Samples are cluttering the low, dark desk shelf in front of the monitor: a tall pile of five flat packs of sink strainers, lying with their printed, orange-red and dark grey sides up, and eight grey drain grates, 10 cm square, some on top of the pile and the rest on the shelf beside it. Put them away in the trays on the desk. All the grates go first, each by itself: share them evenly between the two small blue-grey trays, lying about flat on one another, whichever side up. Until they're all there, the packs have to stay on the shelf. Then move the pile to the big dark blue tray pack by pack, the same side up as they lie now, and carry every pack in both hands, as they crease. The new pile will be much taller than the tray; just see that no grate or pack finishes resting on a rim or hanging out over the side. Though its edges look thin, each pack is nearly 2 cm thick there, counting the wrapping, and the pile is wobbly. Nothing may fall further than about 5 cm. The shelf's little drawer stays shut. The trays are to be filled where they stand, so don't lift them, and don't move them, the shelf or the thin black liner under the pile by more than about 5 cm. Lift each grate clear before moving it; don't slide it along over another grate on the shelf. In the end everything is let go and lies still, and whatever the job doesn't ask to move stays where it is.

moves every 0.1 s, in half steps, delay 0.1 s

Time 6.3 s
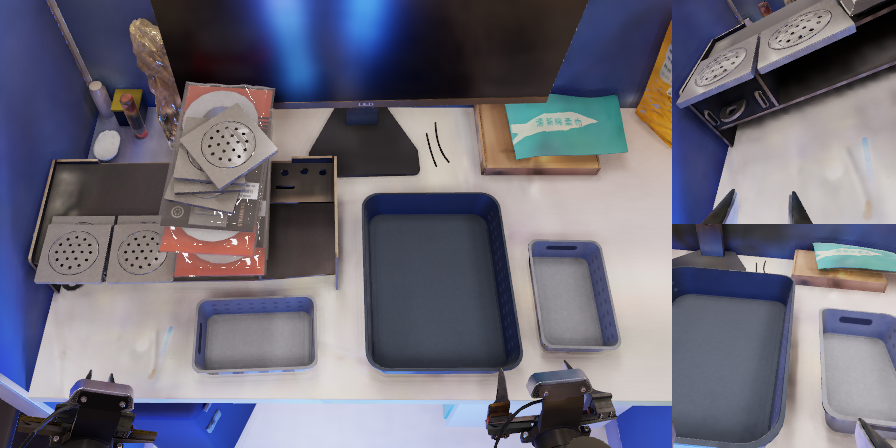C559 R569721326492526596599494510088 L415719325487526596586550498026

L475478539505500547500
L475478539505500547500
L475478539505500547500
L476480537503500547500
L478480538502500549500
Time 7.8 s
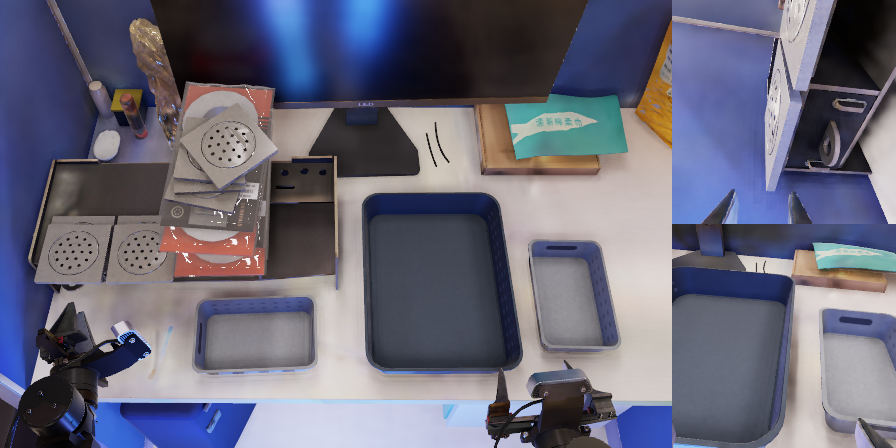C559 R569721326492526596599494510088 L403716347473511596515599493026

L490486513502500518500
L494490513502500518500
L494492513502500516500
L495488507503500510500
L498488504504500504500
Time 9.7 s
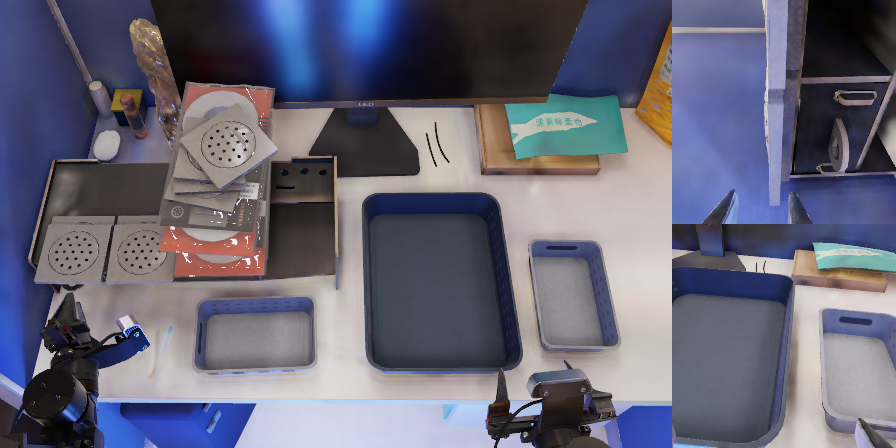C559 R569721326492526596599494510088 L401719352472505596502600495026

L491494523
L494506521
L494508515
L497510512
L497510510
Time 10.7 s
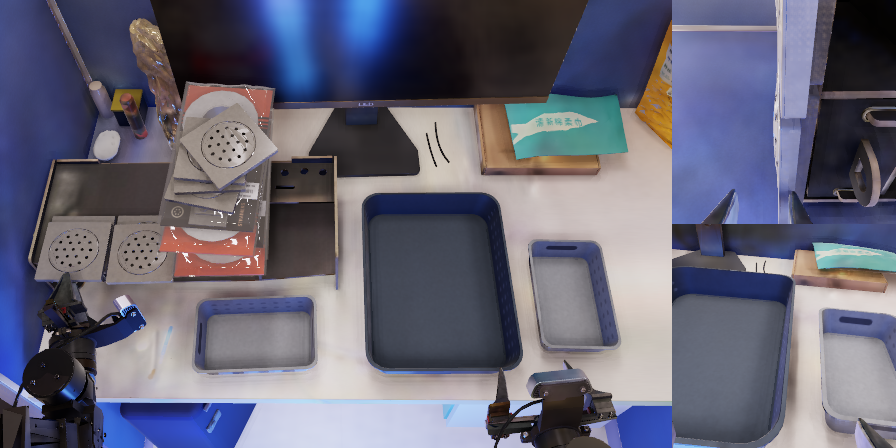C559 R569721326492526596599494510088 L398717359471502596501600498026

L497510510
L497510510
L497510510
L499510510
L499510506
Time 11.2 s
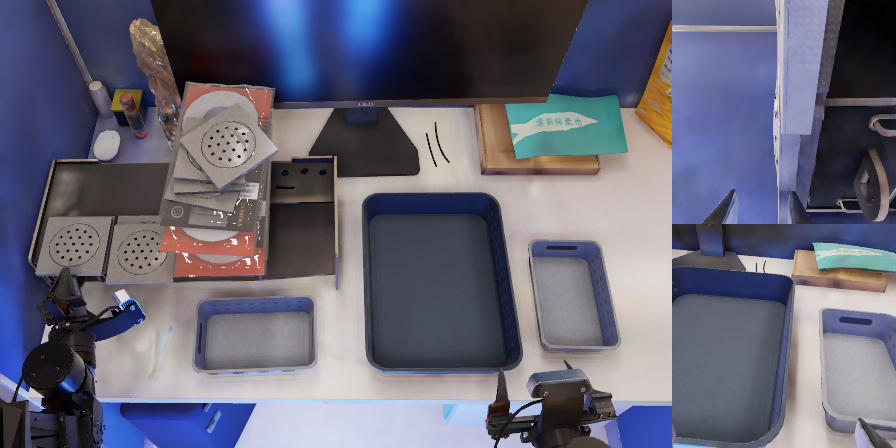C559 R569721326492526596599494510088 L398717361471502596501600498026

L500510502
L500510500496498500474
L500510500496498500474
L500508500498500500488
L500504500
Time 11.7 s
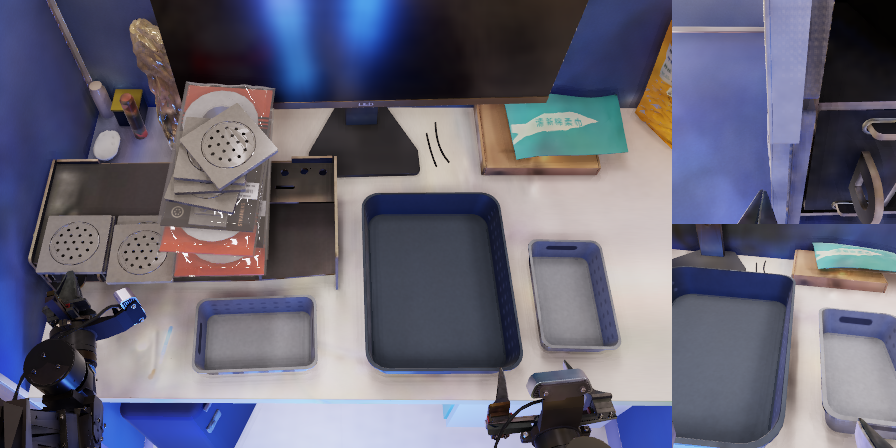C559 R569721326492526596599494510088 L398718362471504596501600496000

hold
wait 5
L499502494
L499502488
L499502490502514500522
L499496494506530501522
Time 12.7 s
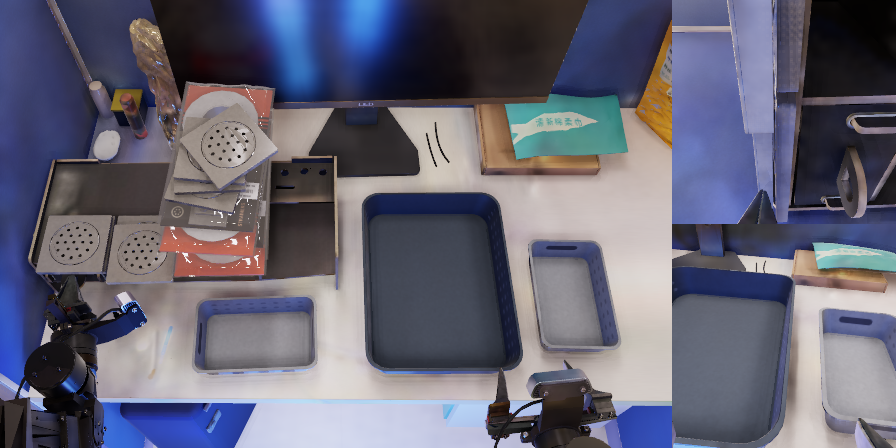C559 R569721326492526596599494510088 L398719360473505596501600495007

L502496496508540501515
L508502497506544501500
L510498499506530501500
L510492499504514500500
L507492505
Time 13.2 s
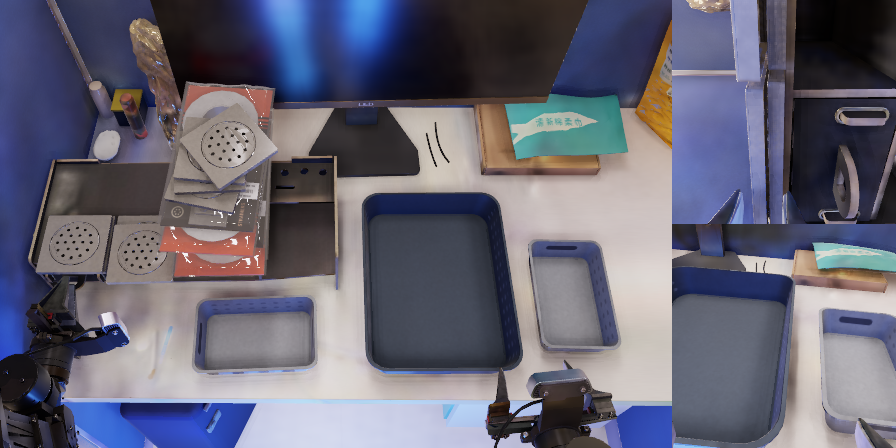C559 R569721326492526596599494510088 L397720360496502600500600498022

L503494508
L503494508
L503500508
L501500508
L501500510
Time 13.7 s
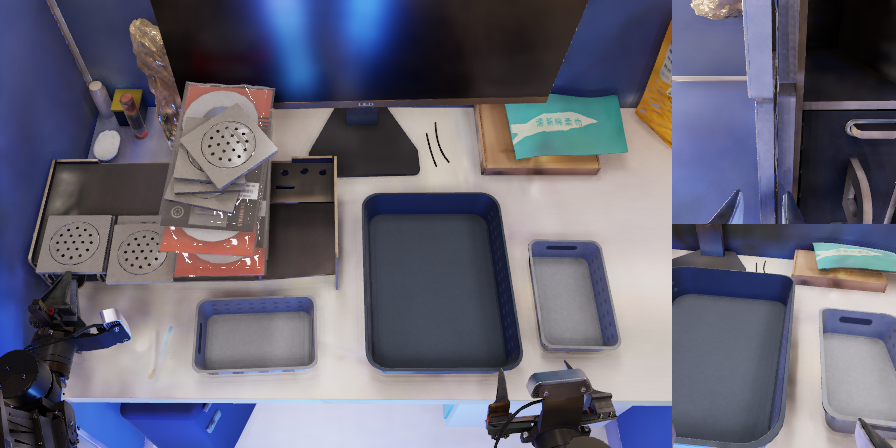C559 R569721326492526596599494510088 L398719362497501600500600499022

L501500510
L501500508
L500500504
hold
L500500502500500498478
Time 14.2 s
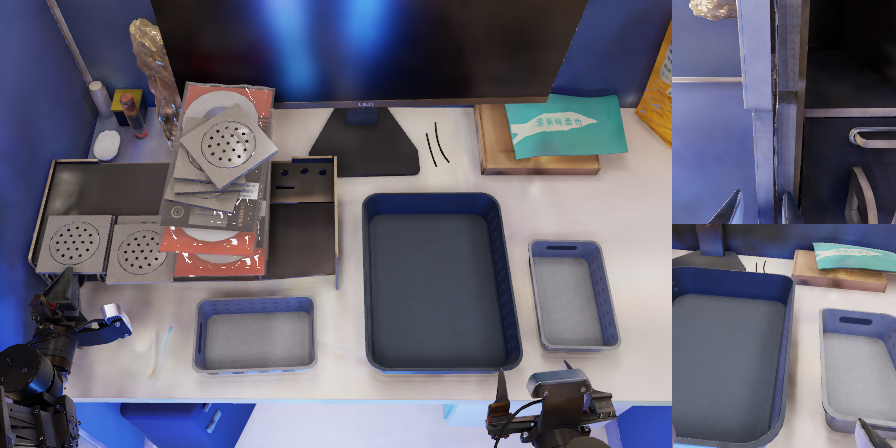C559 R569721326492526596599494510088 L398719363497501600500600499022

L500500502500500498478
L500500500500500498491
L500500500500500498492
L500500500500500500492
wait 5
L500494500502500500492
L500490500
L500486500504500498492
L500484500506500499492
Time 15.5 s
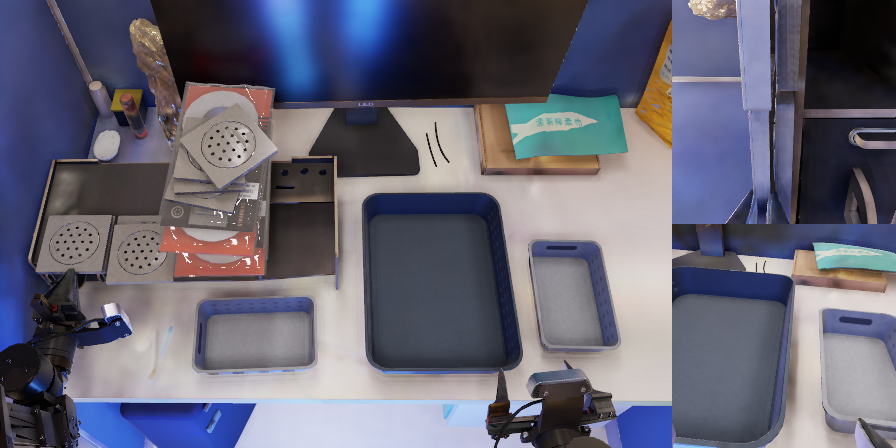C559 R569721326492526596599494510088 L398719363497501600501600499009

L500484500
L500484500
L500486500
L500486500
L500484500
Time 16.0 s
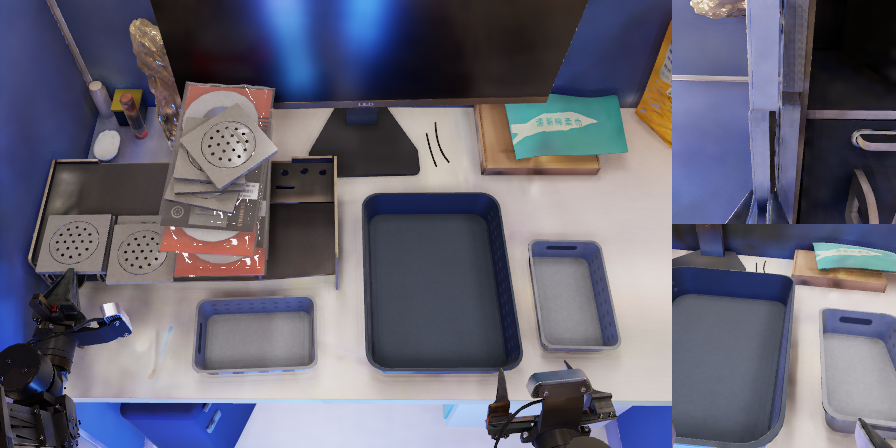C559 R569721326492526596599494510088 L398719363497500600502600500009

L500488500
L500490500
L500494500
hold
hold
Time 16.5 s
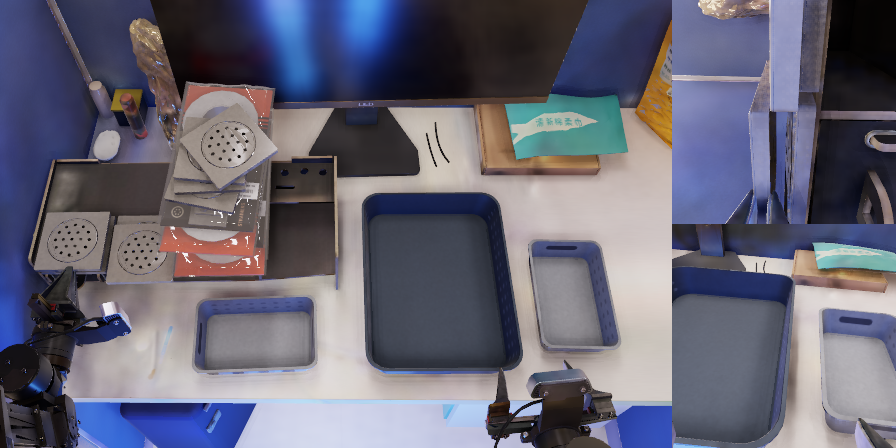C559 R569721326492526596599494510088 L398717363497498600501600502009

hold
hold
R479488512499498512460 L501490492498500502492
R457478525495496522460 L504480486
R446456536498496532460 L512480467492500501492
R443444540502498536472 L518492452488500499492
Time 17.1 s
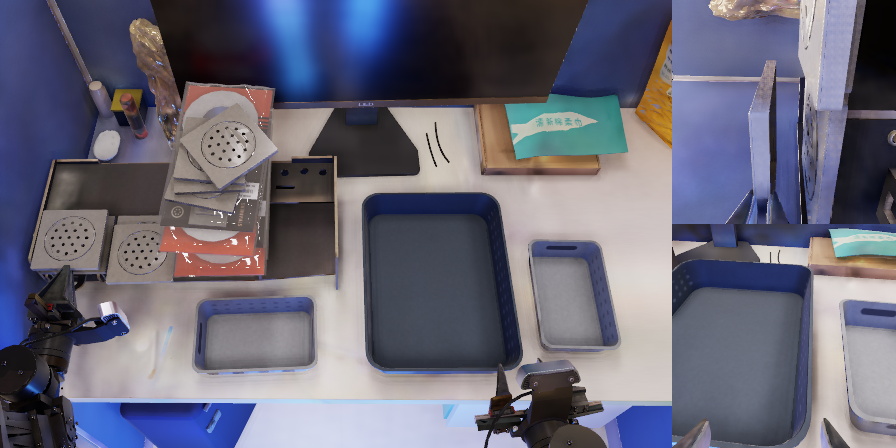C559 R562720329486531594599503514042 L399713360497499600501600501009

R452454533502498532484 L517498454488500499492
R456460531503498530495 L522502448488500501492
R454462531501498530500 L527502439486500500492
R448458532498498532500 L530502433486500500492
R469468521501500522500 L519508460490500499492
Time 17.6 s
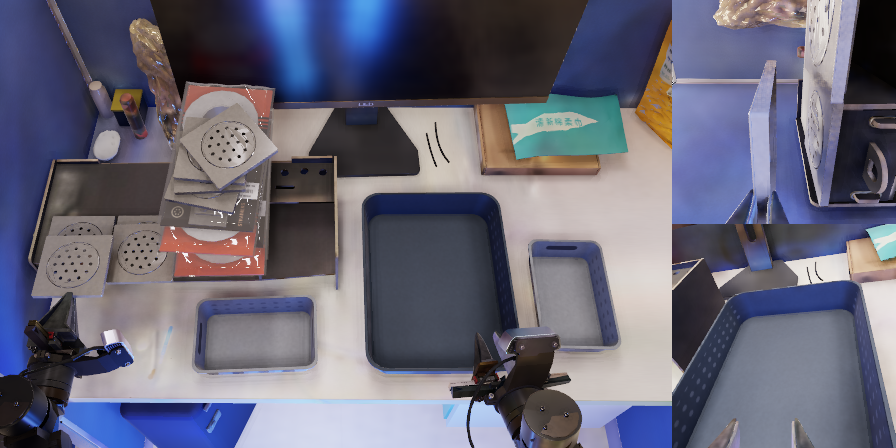C559 R550712337475529592595526517026 L405709346496505600501600495009

R471472521499500522500 L519512460488500499492
R459470525497498526500 L523508444486500500492
R448462530499494530500 L530502433486500500492
R466470518499496522500 L519512458488500499492
R463470520499496522500 L521516458484500498492
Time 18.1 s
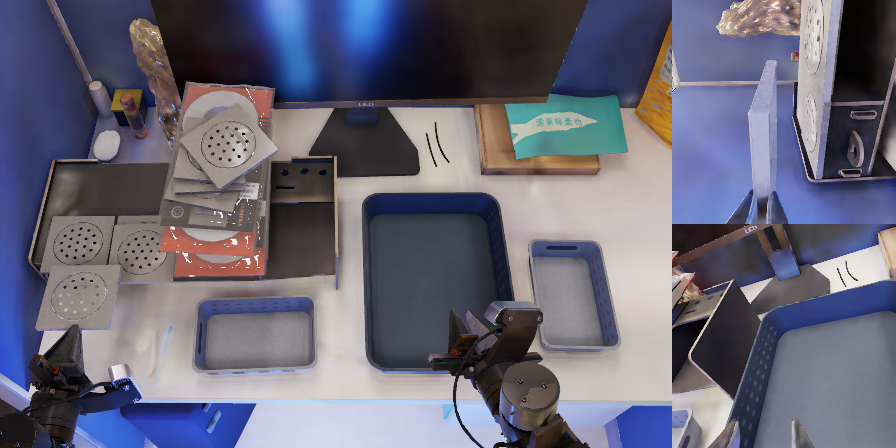C559 R541707342468527591589543518026 L411707333496510599501599490009

R455468525497496528500 L527510445484500500492
R446462530496494532500 L533506437484500500492
R442458532496494534500 L545520455476500497492
R438458533496494536500 L555528474470500497492
R449464526498494532500 L548522485474498497492
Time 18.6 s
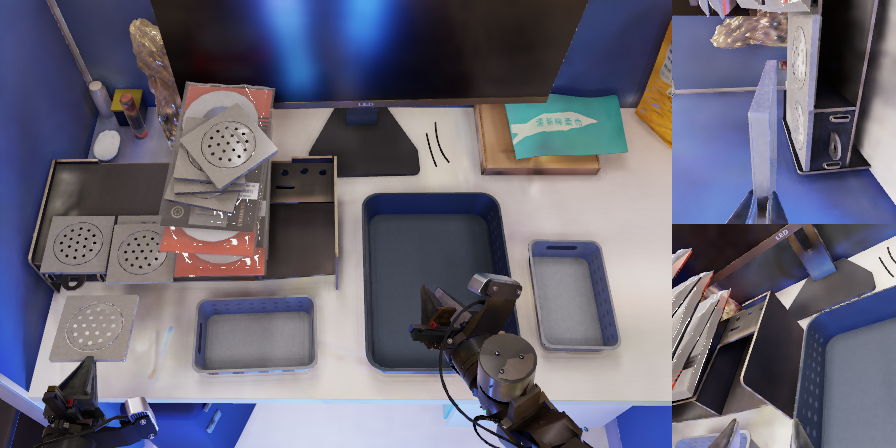C559 R529701349460524589577561518026 L421706323498520598501598480009

R453464525499494530500 L548516502476496499492
R451462527497494530500 L556516519476496499492
R444460528497494530500 L562514525476496499492
R464472516497496522500 L536508516484494500492
R466472516497496522500 L536506516484494500492
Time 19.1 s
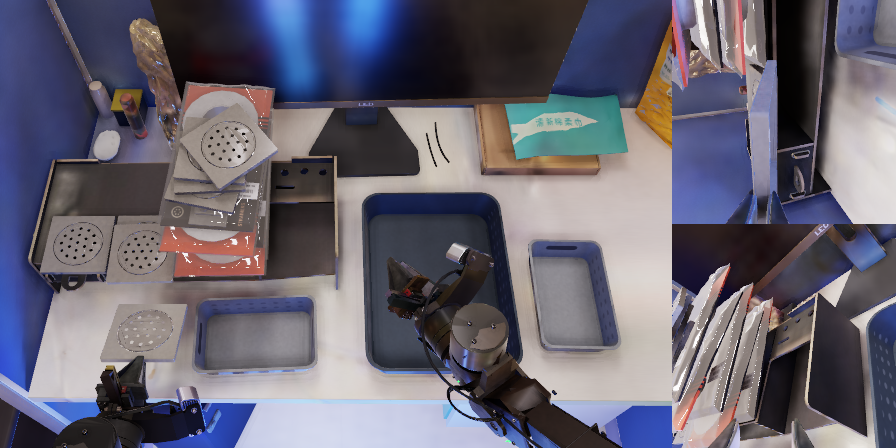C559 R518695355452518586562576519026 L435709326497537593501593463009

R457466523497494526500 L552510522480496500492
R446462528497492530500 L565512526476498499492
R464472516499494522500 L538510517484496500492
R464472516499496522500 L539510515484496500492
R457466523497496526500 L552512520480496500492
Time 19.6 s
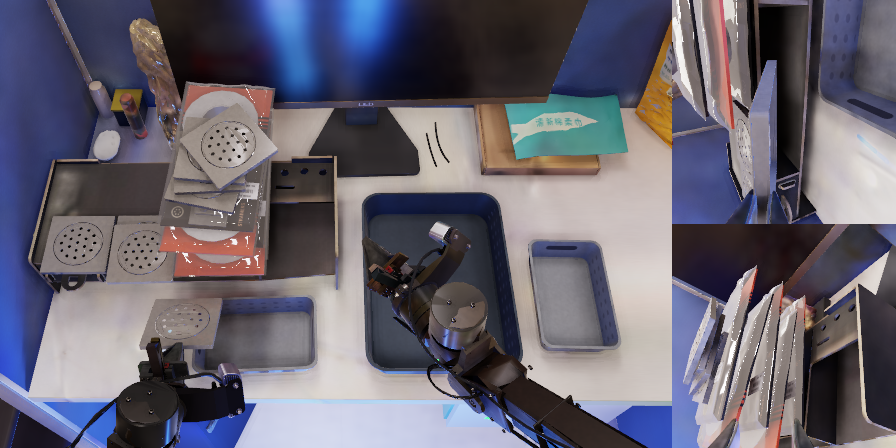C559 R509691360447513584549585518026 L447710331496548588502588453009

R449458526497494530500 L568512524476498499492
R466470516498496520500 L539512515484496502492
R464472514497494522500 L537514512484496502492
R457468521497494526500 L548512518480496502492
R447460524497492530500 L566512522476498501492
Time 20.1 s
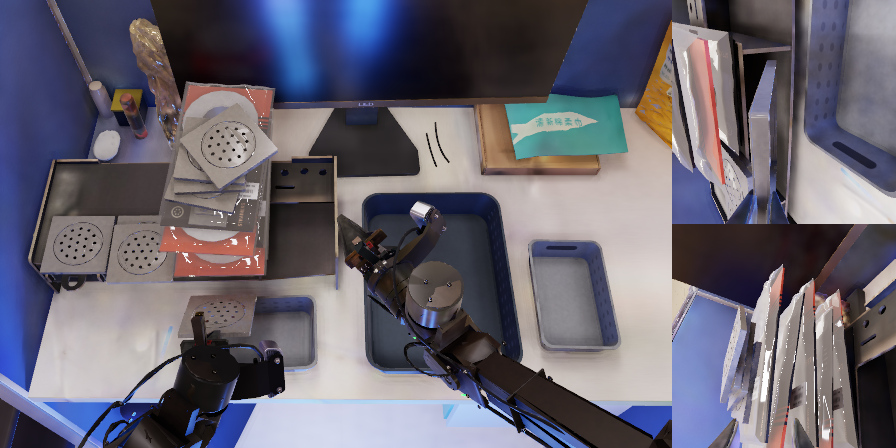C559 R499685366443506582532593516026 L461711337497559581504581441009

R466470514499494522500 L539512513482498502492
R466470516497494522500 L527514507483498504492
R461466522497496524500 L529512509483498504492
R458466519497494524500 L535512510486500502492
R464470514497494522500 L528512505486500502492
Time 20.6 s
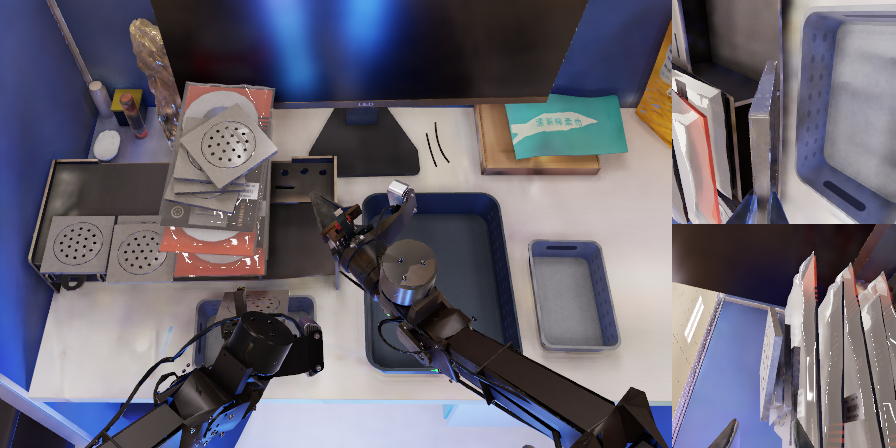C559 R489679371440498580516598514026 L471712341497568574504574433009

R473474511498496518500 L514510500490500503492
R477476507500496514500 L502510496494500503492
R481478506501498512500 L496508496
R485482506501498512500 L496508498
R485482504501498510500 L496508498
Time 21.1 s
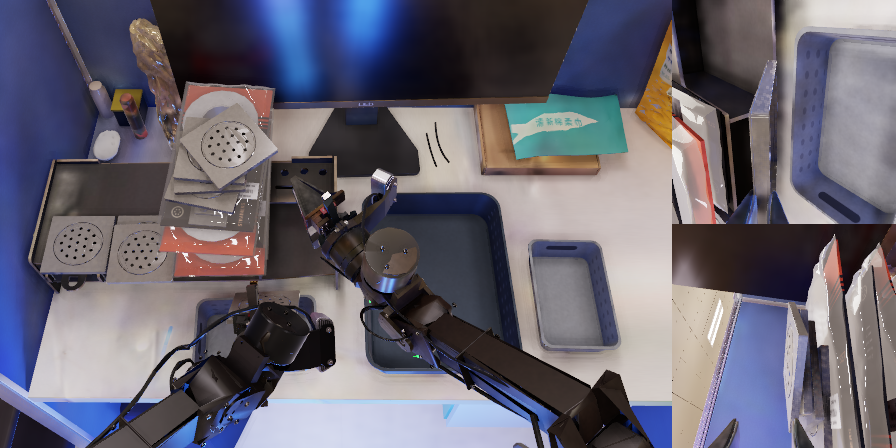C559 R484677373438494578506599513026 L473712341497570572505572431009

R487482507501498510500 L498508498
R485480504501498510500 L498506498
R488484503499498508500
R492486501
R498490500
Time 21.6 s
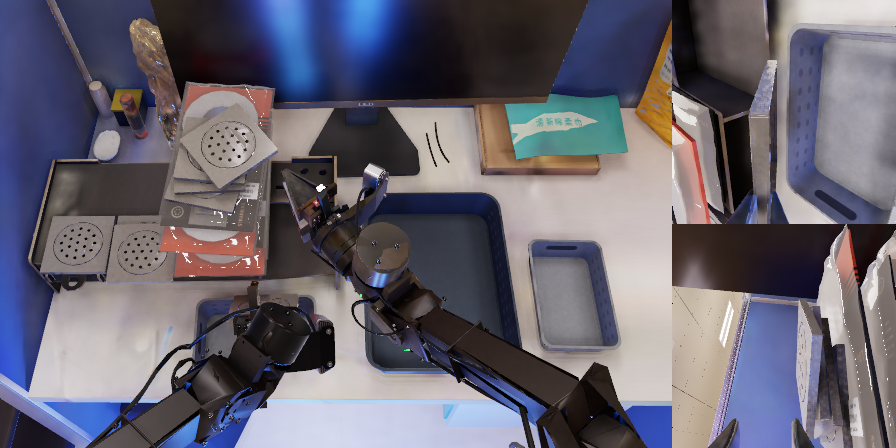C559 R482674375438491578501599512026 L473713341496571571504571429009

R498494500
R498496500
R498496498
R500496498
hold
R487512511502500502500 L500522502
R473528521 L500544504
R465540524502498504500 L500566504
R467538524 L501572506502498500492
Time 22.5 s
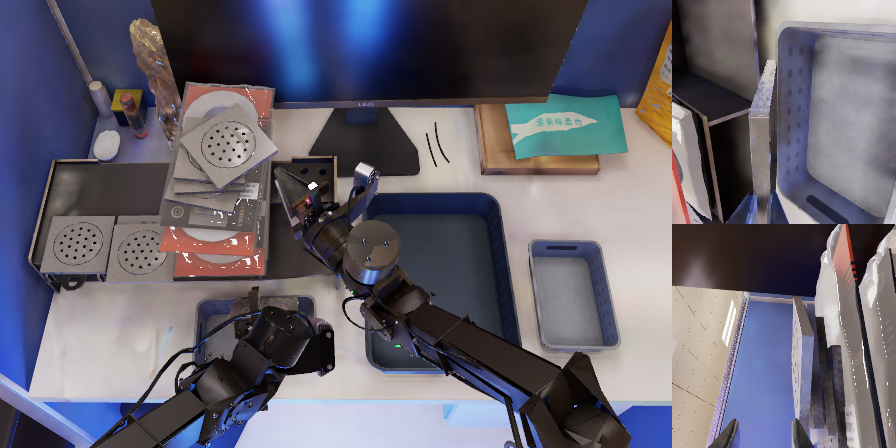C559 R477680378437491577500599511026 L472721341495571570503570429009

R475512521506500505500 L503558506
R484494518 L501544508
R488486517 L499528508
R488490517 L499520506
R490498515 L502510502
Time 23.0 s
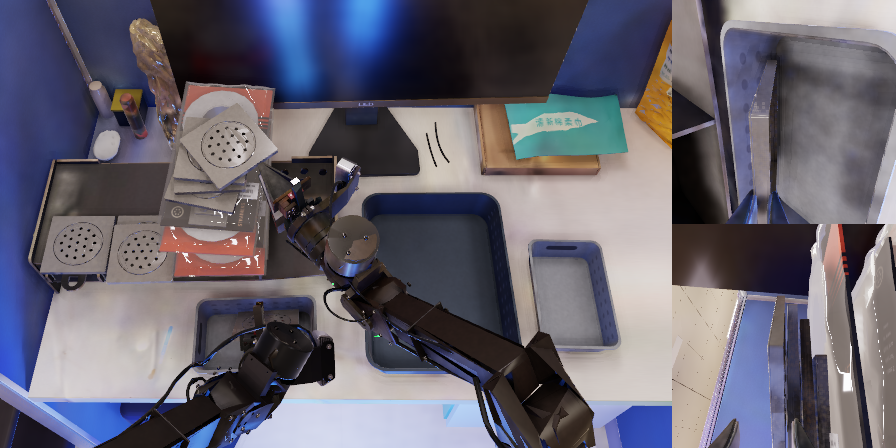C559 R472681382437487577497599514026 L473732342494571570504571429009

R492504513 L500504502
R495502509 L500502500500500500516
R495502509 L500502500500502500516
R497500510 L500502500500502500512
R497500512
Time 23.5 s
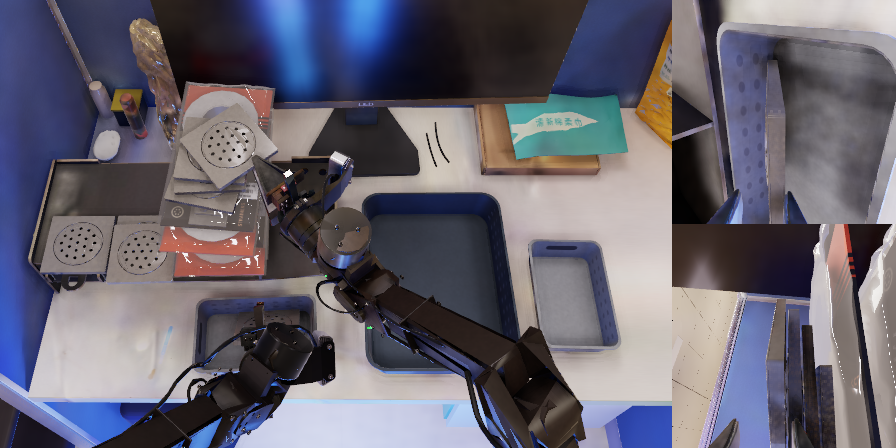C559 R470681385437488577497599514026 L473732342495570571504571430023

R495500511 L501510494
R495502511 L499516488
R497502510 L502516482
R497500510 L503514478
R499500508 L503496476
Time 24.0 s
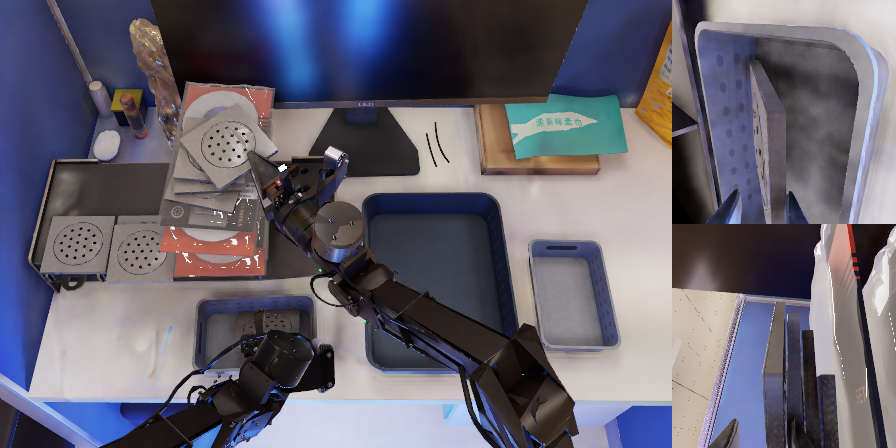C559 R468680387437488577497599514026 L473735339495571570503570429023

R502502504 L499482476
R502502502 L499464478
R502502502 L494462479
R504502502 L496462483498500502500
R504502504 L495476489
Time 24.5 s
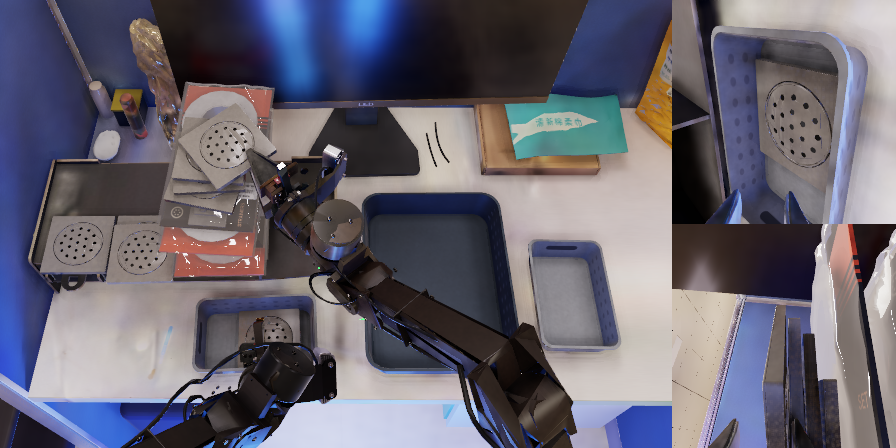C559 R468680387437488577497599514026 L474728335496570571504571430023

R502502502500500500474 L495482491
R502502502500500500474 L497480492
R500500500500500500489 L499478494
R500494500502500500492 L497482494
R500494500502500500492 L495484493
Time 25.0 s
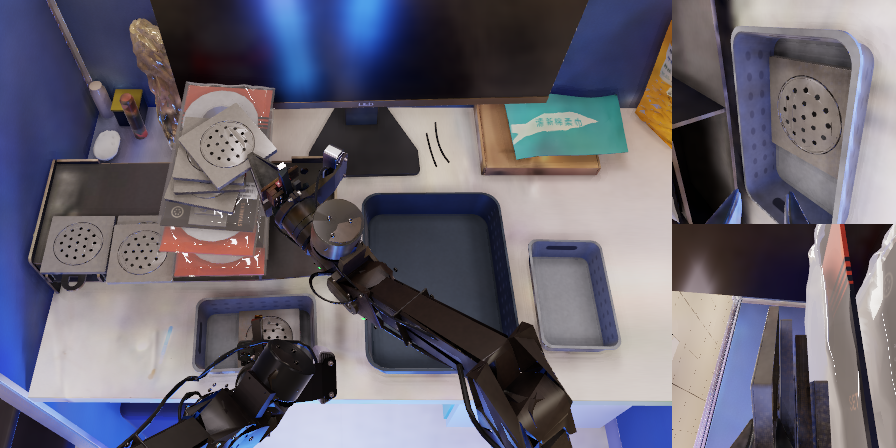C559 R469681387437489577498599513009 L474723334496571571503571429023

R500494498500500500492 L496482496
R500496500 L496482496
R500496500 L496488496
R500496498 L496494496
R500496500 L498496498
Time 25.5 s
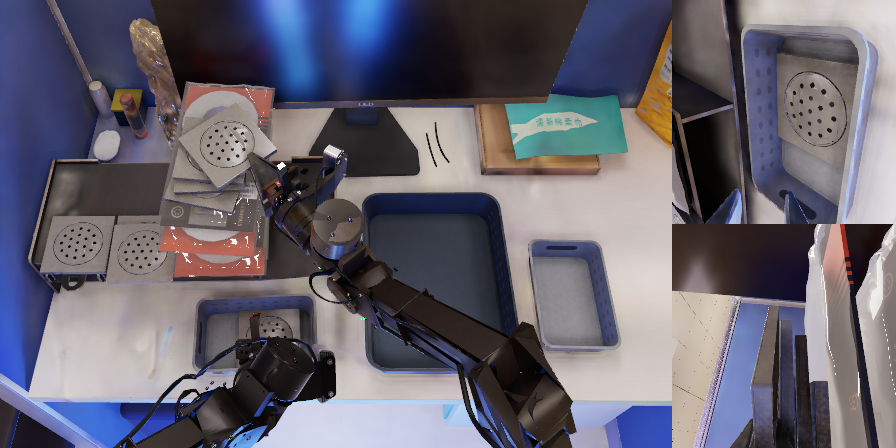C559 R468681387437489577498599513009 L473721333496571570503571429023

L498496498
L498496498
L496498498
hold
hold
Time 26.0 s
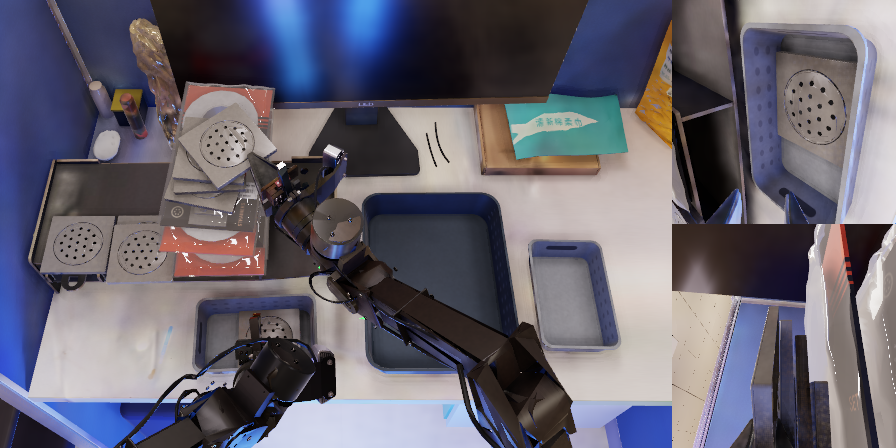C559 R468681387437489577499599513009 L473720333496571570503571429023

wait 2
R502488498 L477496509512498501508
R502478496 L454492519522494503508
R505468493 L436486529530492505505
R509462489 L434482533534492506500
R509470491 L450484528528494505500
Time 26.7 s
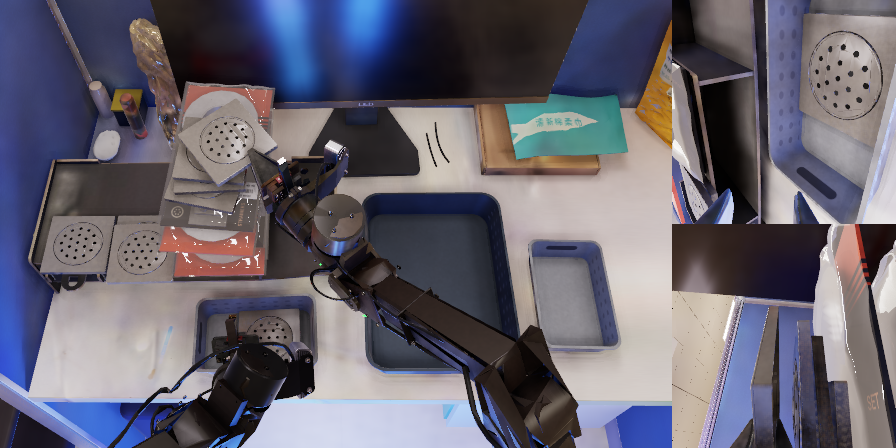C559 R469676386437489577499599513009 L462719336490559580505581441032

R530482483496504500492 L450484528530494503500
R551494474488508497492 L440484529532492504500
R549498477490508499492 L449484524528492505500
R554504482490510499492 L457480523526494505500
R565518479486512496492 L455484523526496503500
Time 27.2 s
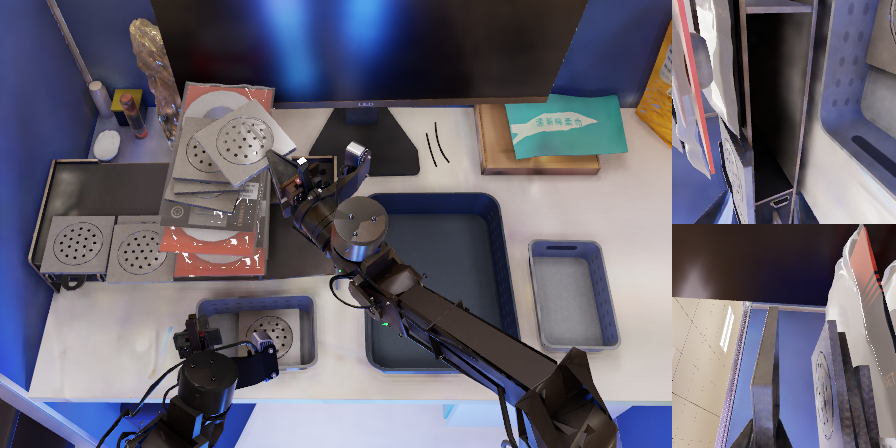C559 R479673381440494580500600508009 L449716342483541590505591459032

R573520476482514496492 L449484524528494503500
R552510486488510499492 L472486519520498502500
R550516486488510499492 L472488519520498504500
R561526481486510496492 L461490520524498505500
R573524478482512496492 L449488522528496505500
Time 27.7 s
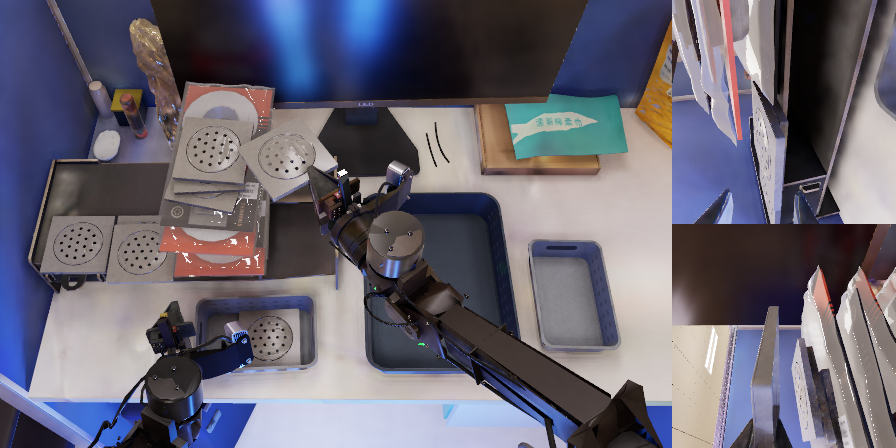C559 R493676375446504584503600497009 L438714346476525594504597475032

R552514488488510499492 L470484517522500503500
R549522492488510497492 L478484514518500502500
R557536491484510496492 L474488513518500502500
R572538488482512496492 L466492514520498504500
R549526494488508497492 L481490510514500504500
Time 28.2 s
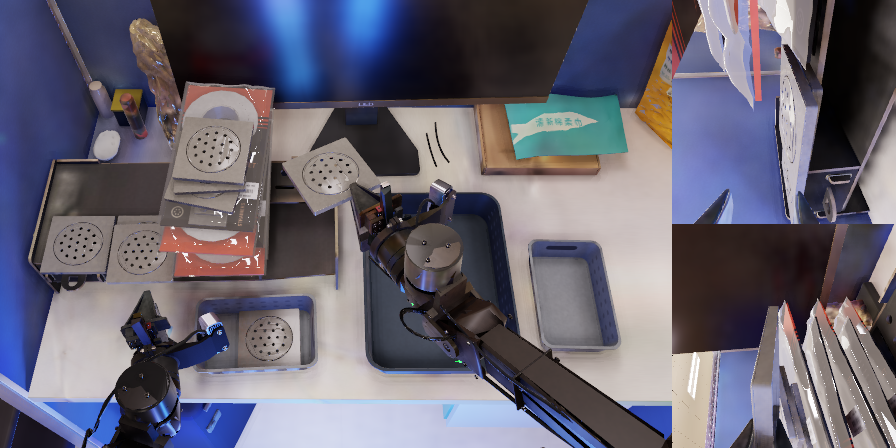C559 R508679372455514588505599487009 L429712350471510595503599490032

R547528495488508497492 L496490504508502501500
R557536495486508496492 L504496500
R571542496482512496492
R549530498488508497492
R547532495486506496492
